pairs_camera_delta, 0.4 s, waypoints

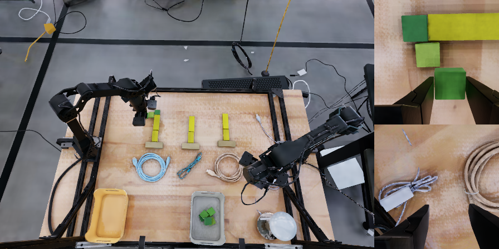R 286 197 917, -2 41 91, -87 -46 19, 37. L -207 -46 1111, 12 42 90, -1 91 -42, 27. Camera 1043, 1 -41 -91

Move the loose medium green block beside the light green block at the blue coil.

R: position x=+0 y=+0 z=+0 grip=-1 | L: position x=-2 y=-1 z=+0 rotation rx=+0.0 ry=-0.3 rz=-0.7 grip=-13
